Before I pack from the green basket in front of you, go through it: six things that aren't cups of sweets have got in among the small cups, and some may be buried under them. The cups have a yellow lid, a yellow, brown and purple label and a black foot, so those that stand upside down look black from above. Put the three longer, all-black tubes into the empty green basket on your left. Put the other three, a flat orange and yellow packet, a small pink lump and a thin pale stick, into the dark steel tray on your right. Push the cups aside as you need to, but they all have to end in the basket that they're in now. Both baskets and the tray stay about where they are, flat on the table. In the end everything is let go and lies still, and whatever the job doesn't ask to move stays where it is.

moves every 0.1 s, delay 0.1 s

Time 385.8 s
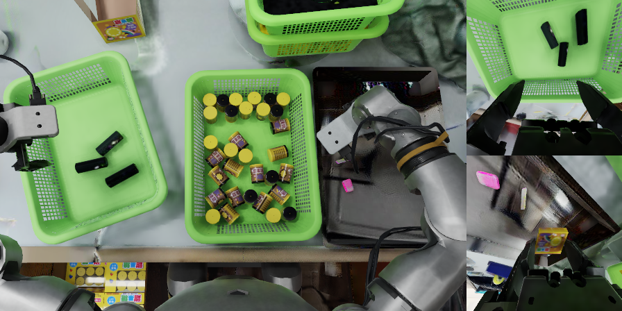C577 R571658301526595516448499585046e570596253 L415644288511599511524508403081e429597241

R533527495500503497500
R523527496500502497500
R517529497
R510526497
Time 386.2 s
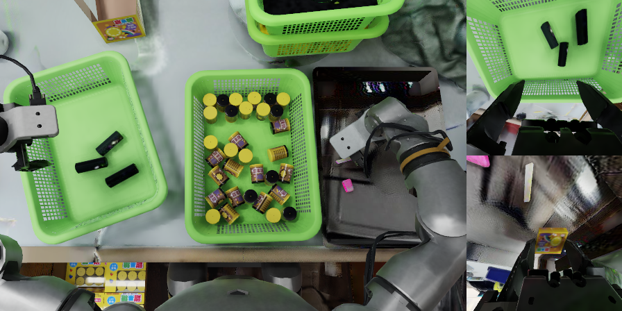C577 R579667300527595517450499587046e570601253 L415644288511599511524508403081e429597241

R508520497
R508512497
R508508497
R508506497499500498518
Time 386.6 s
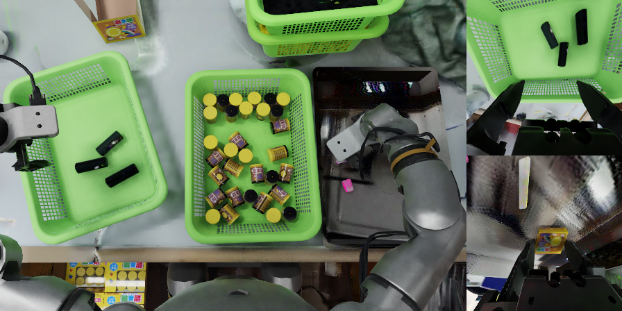C577 R580673301527595517451498587046e569605254 L415644288511599511524508403081e429597241

R507506496499500498518
R506504495499500498512
R506502495
R505493494
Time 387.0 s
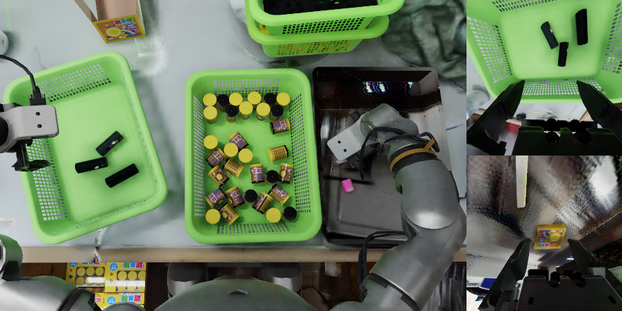C577 R580673301527595518451498587063e569605254 L415644288511599511524508403081e429597241

R505484494498501498500
R504469495
R500460495
R500452495499500499509e512479487
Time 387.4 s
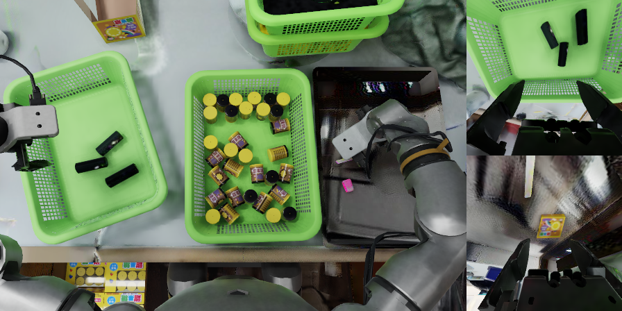C577 R581665300529594518451499587063e571600252 L415644288511599511524508403081e429597241

R497452494498499500509e509482487
R499458496499499499515
R498464498500499499511
R500482497499500500506
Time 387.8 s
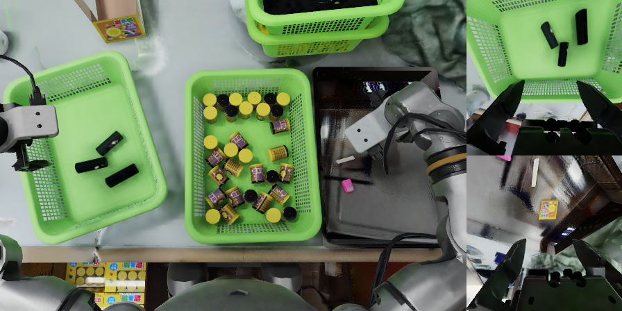C577 R581647300529594518451499587078e574593248 L415644288511599511524508403081e429597241

R500494497
R500502498
R501502499
R501502499
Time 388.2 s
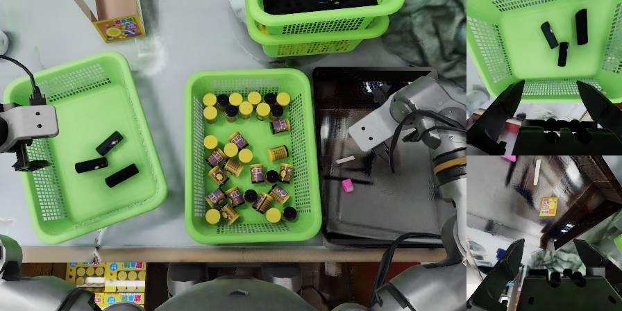C577 R581644299529594518450499587081e574591247 L415644288511599511524508403081e429597241

R500502499
R500502499
R501502499
R501502499
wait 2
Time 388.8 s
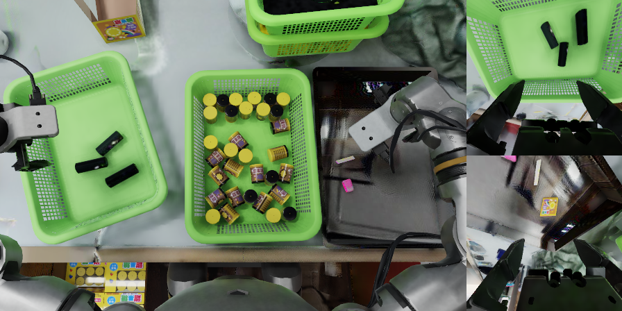C577 R581644299529594517451499587081e574591247 L415644288511599511524508403081e429597241

hold
hold
hold
hold
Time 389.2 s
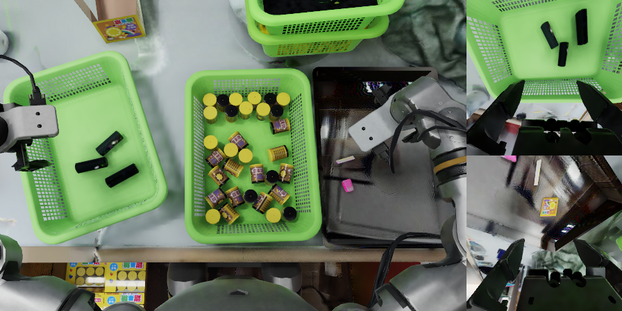C577 R581644299529594517451500587081e574592247 L415644288511599511524508403081e429597241

hold
hold
hold
hold
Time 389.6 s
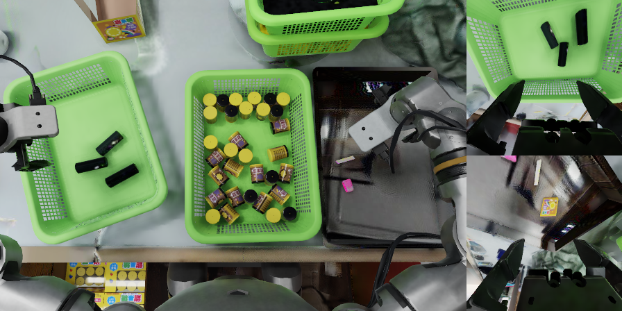C577 R581644299529594517451500587081e574592247 L415644288511599511524508403081e429597241

hold
hold
hold
hold
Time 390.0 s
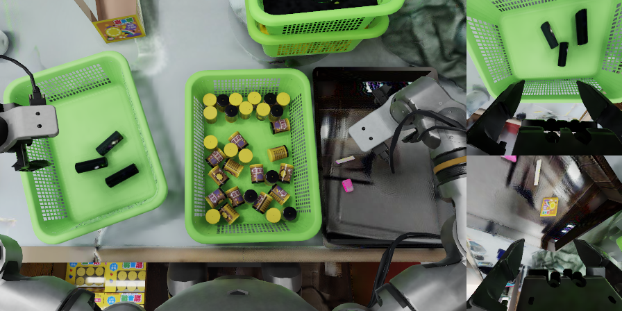C577 R581644299529594517451500587081e574592247 L415644288511599511524508403081e429597241

done
